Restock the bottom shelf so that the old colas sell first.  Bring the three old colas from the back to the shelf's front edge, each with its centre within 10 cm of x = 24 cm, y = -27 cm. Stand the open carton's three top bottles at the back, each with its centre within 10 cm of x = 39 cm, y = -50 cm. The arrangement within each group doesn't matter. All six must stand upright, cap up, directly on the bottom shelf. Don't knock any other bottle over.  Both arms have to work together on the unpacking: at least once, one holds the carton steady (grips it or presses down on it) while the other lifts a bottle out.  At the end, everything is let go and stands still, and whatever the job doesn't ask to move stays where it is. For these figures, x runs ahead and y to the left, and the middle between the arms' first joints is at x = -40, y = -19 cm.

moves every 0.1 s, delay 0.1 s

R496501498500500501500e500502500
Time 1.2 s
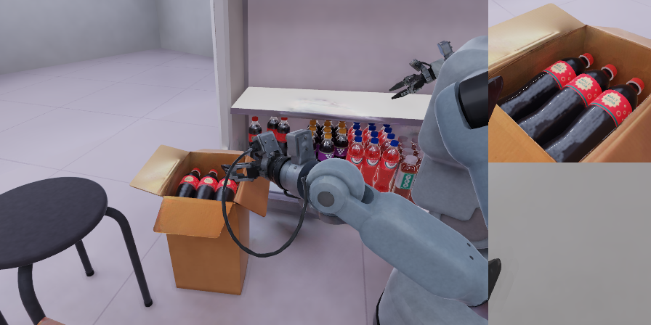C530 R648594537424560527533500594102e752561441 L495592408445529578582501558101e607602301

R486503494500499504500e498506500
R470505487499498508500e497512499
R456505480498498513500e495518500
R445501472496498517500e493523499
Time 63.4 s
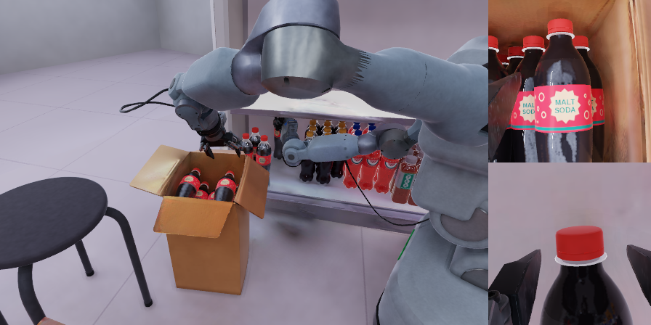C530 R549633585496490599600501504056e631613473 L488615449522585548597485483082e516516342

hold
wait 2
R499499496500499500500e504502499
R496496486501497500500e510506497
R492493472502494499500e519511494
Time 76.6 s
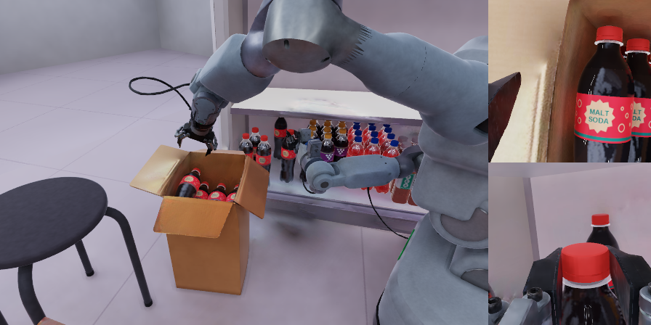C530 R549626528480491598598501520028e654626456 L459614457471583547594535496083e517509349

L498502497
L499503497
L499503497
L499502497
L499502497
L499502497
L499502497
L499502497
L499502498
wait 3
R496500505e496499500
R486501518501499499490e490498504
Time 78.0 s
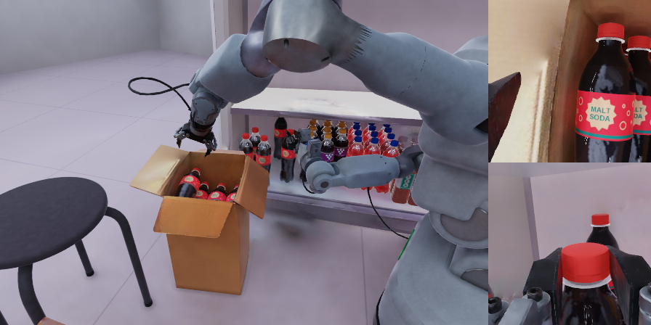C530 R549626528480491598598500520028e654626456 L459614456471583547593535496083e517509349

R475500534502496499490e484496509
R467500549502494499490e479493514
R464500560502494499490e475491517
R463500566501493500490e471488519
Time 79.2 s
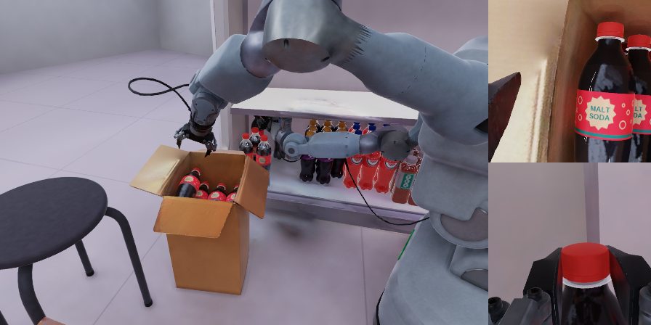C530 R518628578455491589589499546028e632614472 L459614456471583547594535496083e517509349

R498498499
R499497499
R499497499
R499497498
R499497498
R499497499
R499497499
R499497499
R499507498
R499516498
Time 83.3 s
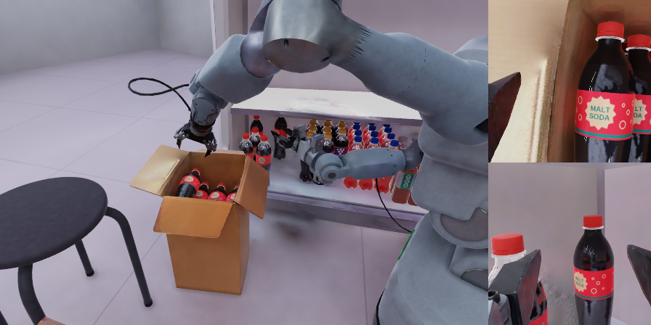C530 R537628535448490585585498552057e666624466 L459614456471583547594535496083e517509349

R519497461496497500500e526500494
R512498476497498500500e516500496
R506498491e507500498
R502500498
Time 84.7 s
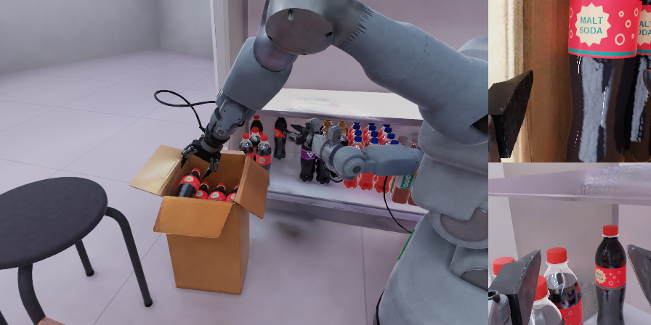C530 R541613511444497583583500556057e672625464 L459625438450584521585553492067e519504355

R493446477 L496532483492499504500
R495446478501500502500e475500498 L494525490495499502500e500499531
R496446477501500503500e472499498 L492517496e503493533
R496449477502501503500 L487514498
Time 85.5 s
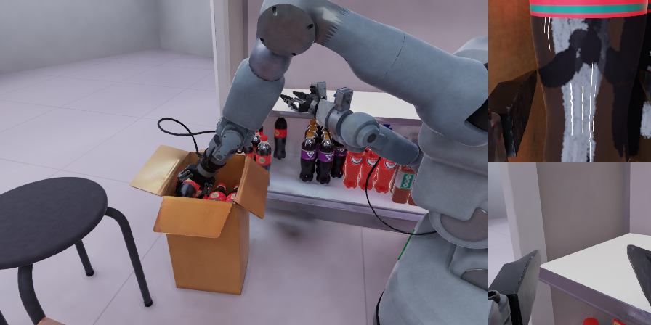C530 R538575494446493584584500554057e653625458 L453642433445582513582557489064e518507372

R500484492 L495507498
R500493496 L497503500
R500496498 L497501501e502499507
L497500500e502499507
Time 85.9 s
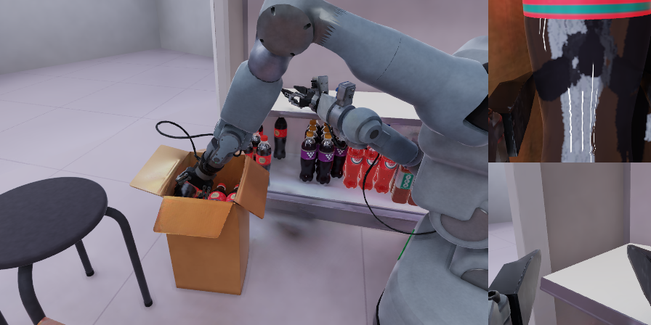C530 R538571491447492584585500553057e649625457 L452644433445582512582556488063e518508376

L497500500
L498500500
L498500500
L498500500
L498500500
L498500500
L498500500
L498500500500500501460
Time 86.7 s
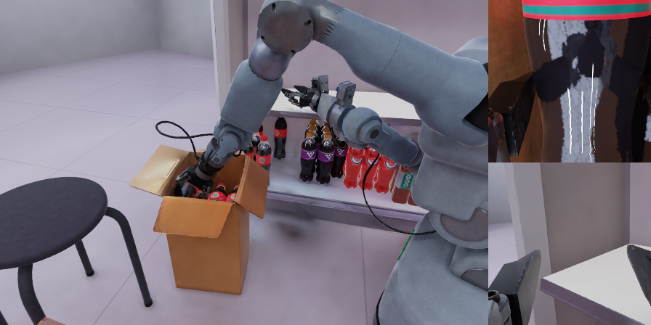C530 R538570491447492584585500553057e649625457 L452644433445583512582556488063e518508377

L498500500500500501460
L499501500500500500460
L499501500500500500460
L499501500500500500460
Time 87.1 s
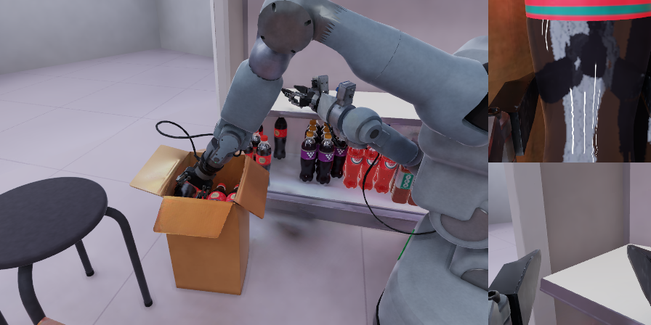C530 R538570491447492584585500553057e649625457 L451644433444582512581557488058e518507377

L502495500
L506489500
L511475500
L512464501501500500490e515468495
L509452503504501497490e520460487
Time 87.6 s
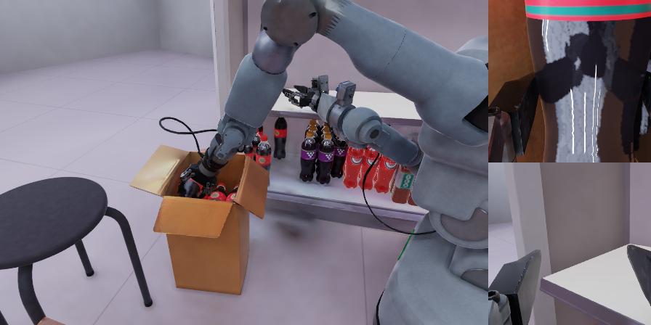C530 R538570491447492584585500553057e649625457 L455639432446583512582556488058e520503375

L507446504505503494490
L500443507509504488490
L497446510512505483490
L490455508511504486490
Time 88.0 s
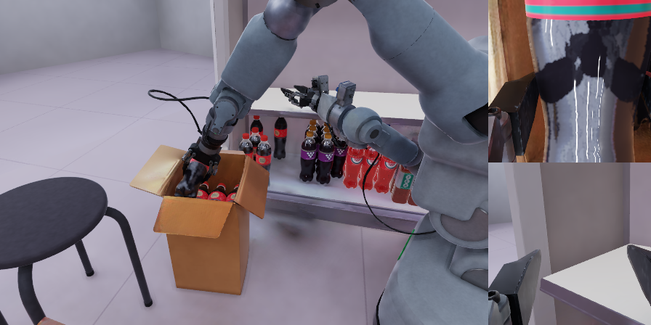C530 R538570491447492584585500553057e649625457 L461622433462590521590541487058e526490366

L488465508510504489490
L503476516511506490490
L514480524512507491490
L531479538516510487490
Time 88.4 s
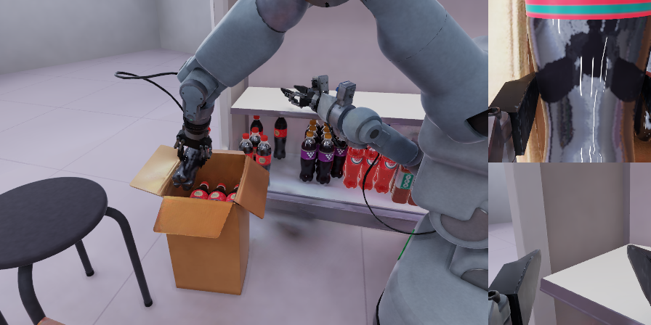C530 R538570491447492584585500553057e649625457 L463612437482592535596525484058e526490357

L539477547520512484490e489521479
L542480549521512483490e485528484
L543482549520512482490
L544484550520513482490
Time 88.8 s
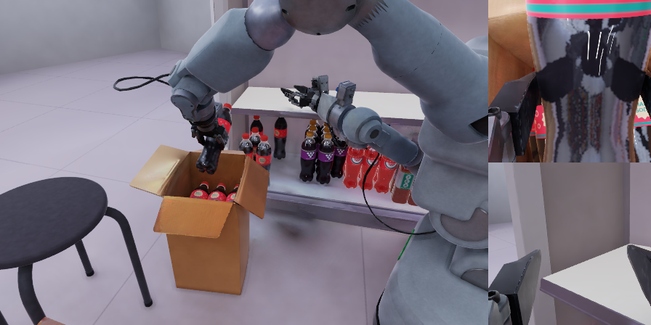C530 R538570491447492584585500553057e649625457 L480606453511581558596507472058e522499352

L543487550521512482490
L544492549521512482490e481544514
L546494549521512483490e482549520
L547496550522512484490
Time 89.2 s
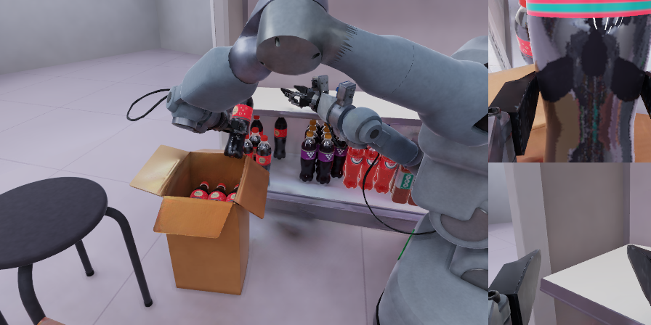C530 R538570491447492584585500553057e649625457 L500603472542555572589492455058e515514358

L549499550523512485490
L549504548523511486490
L547508545523510488490
L540509538520508491490
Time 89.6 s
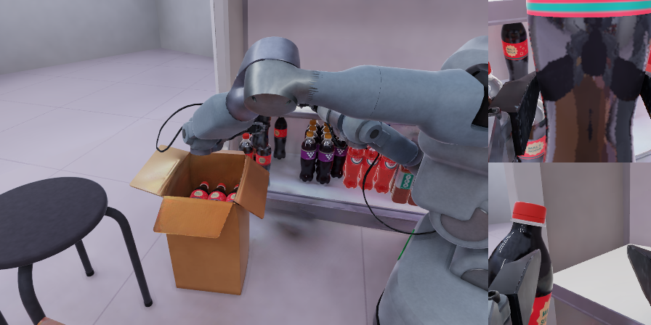C530 R538570491447492584585500553057e649625457 L518603489561525575579490439058e511533370

L532508532518506493490
L520504523514504495490e510544522
L513503518510502497490e509533515
L503497511506500499490
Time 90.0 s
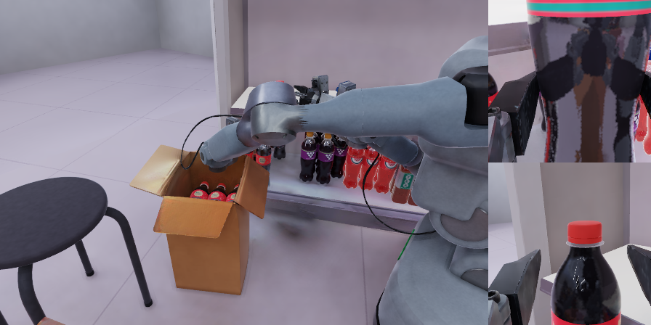C530 R538570491447492584585500553057e649625457 L535608501571499570570498429058e515555384

L499494506
L497492502
L498493502
L498493502
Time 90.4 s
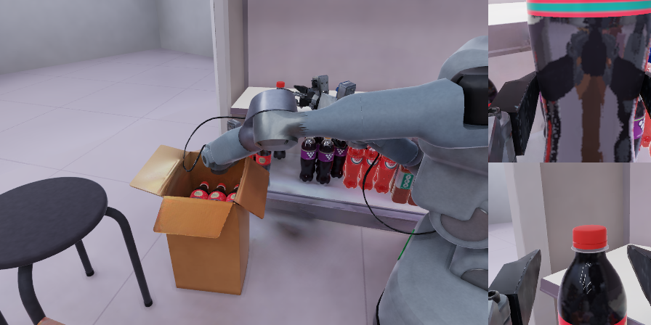C530 R538570491447492584585500553057e649625457 L535609502571497570570499429058e516558386

L499493503
L499493503
L499493503
R496499509 L499493503
R491498518 L499493502
R487498528 L500493502
R485498531 L500493502
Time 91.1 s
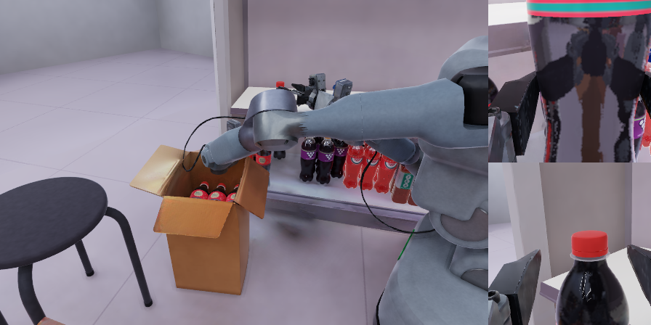C530 R535570495446492584584500554057e648624459 L535609502571497570570499429058e516558386

R489498525 L500493502
R492499519e493493520 L499493503
R496500510501501500460e496495516 L499493503
R499498504502501501460 L499493502
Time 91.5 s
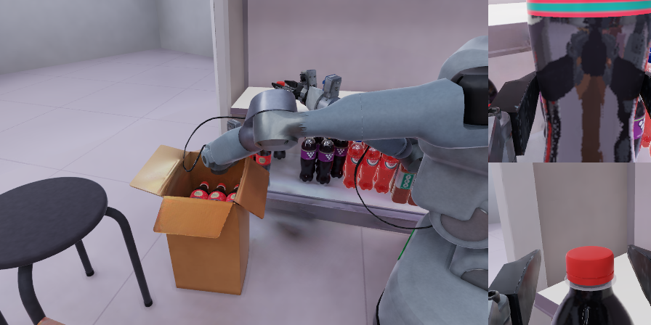C530 R531569503447492584584501554057e646622464 L535609502571497570570499429058e516558386

R499501499500500500460 L499493502
R499502500500500500472 L499493503
R499502500500500500473 L499493503
R499502501500500500473 L499493503
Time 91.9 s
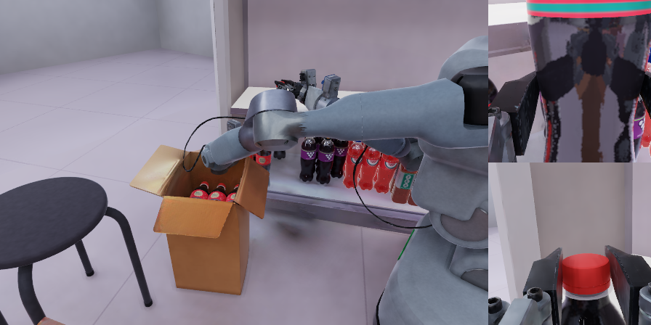C530 R531569504448490585585500553028e645622466 L535609502571497570570499429058e516558386

L499493503501499500529
L499493503501499500529
L499493502501500500525
R501498500 L500499499500500500509
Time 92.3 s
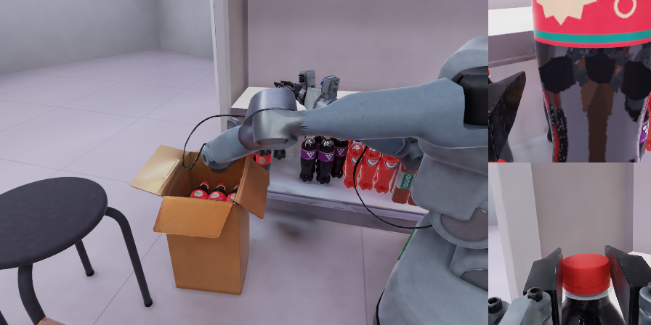C530 R531570504447491585585500553028e645622466 L535607503571496571571500429077e516558386

R501498500
R501498500
R501498500
R501498500
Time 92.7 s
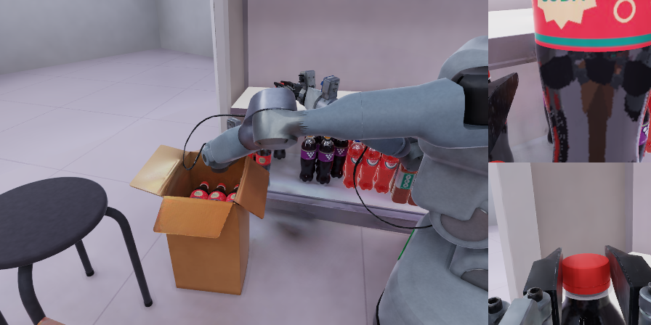C530 R531570505447491585585500553028e646622466 L535607503570496571571500430086e515557385

R500498500 L493493492
R500498500 L485486484
R501507500 L474471475
R501516500 L471461471
R502533500500501499490e513502505 L475468477499500503500e494481474
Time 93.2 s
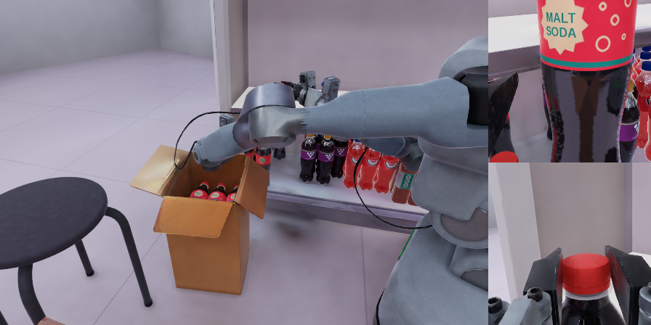C530 R531571505448490585585501553028e647622466 L528600496571497571571499429086e513553379

R503543499e516503502 L484483484496501505500e496482481
R505553501500503499490 L487488486493500506500
R507558502500504499490 L484488483492500508500
R510558505500504498490 L482487482493500508500
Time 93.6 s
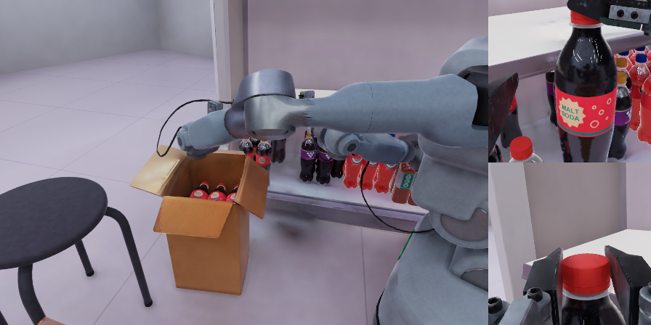C530 R533588505450490586586502550028e653623466 L520593488571508570571500429086e511544371

R512555508500505498490 L484489483493500507500
R513549512500507499490e510505485 L487491486493500506500
R512546513500507499490e506505483 L488491488495500505500
R513541518500508499490 L492494492497500504500
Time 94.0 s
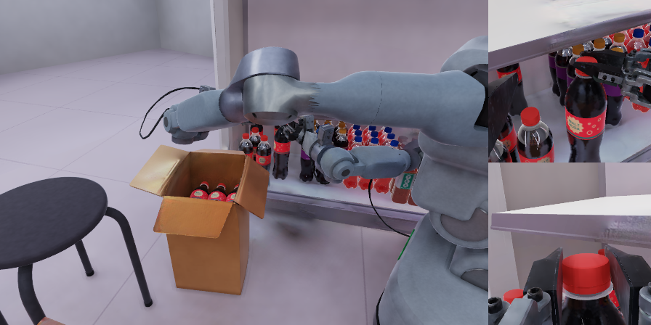C530 R538608508457491590590501544028e658625462 L513589482569521569571500429086e511535366

R514536523500510499490 L494497494497500503500
R513529528500511499490 L498499497
R511524532500512499490 Le500504497
R510516534501512500490e484499492 L501501499500500500496e499506497
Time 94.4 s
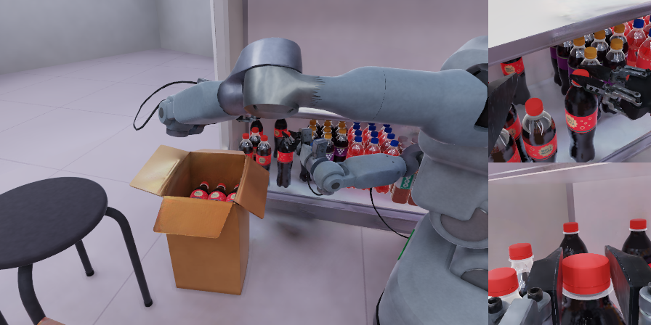C530 R543621515467492594594501533028e657625459 L511587480568526569571500429086e511532364

R508511532501511500490e483499492
R505507525500508500490
R503503520500506500490
R501500511500503500490
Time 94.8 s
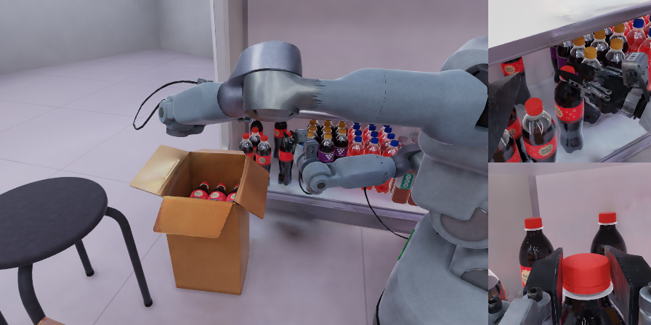C530 R546627528481491598598500519028e651625457 L511587480568526569571501429083e511533363

R500499505
hold
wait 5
R498500505e498499501
R491500520501498500490e495498504
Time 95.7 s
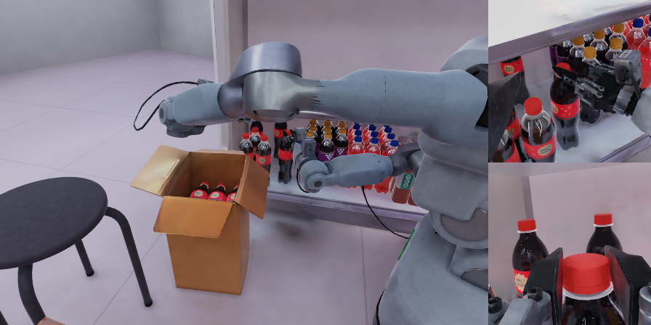C530 R547627530483491598599500517028e649624458 L511588480568526569571500429082e511533363

R483499539501496500490e493497509
R481498556501496499490e490495513
R482498567501495499490e488494516
R484499571501494500490e488493516
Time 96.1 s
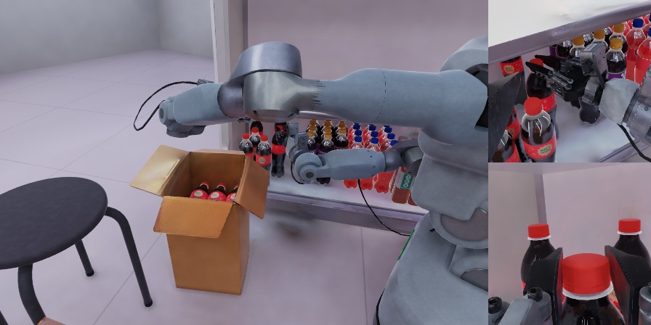C530 R539627546476491597597499524028e646623461 L511588480568526569571500429082e511533363

R489499568500495501490e488493516
R493499558500496501490e489493514
R496498545500496501490e492494512
R499499528e496496507
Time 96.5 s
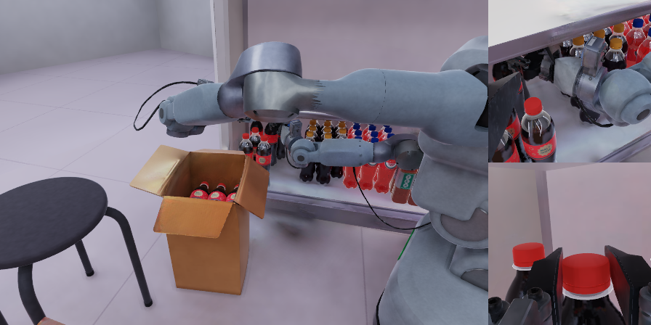C530 R533627570468491594595500532028e642620466 L511588480568526569571500429082e511533363

R502499513e498498503
R500498503
R499497500
R499497499
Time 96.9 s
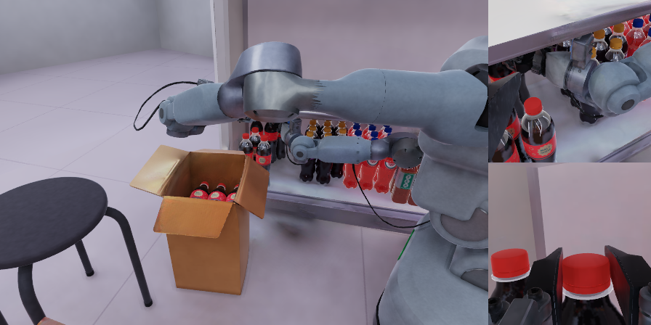C530 R534627575467491594594500533028e641619468 L511588480568526569571500429082e511533363

R499497499
R499497500
R499497500
R499497500
R499497500
R499507500
R500517500499499500490
R500515499499500499530e502498508
R501509500499500499530e503498508
R500508498499500499525
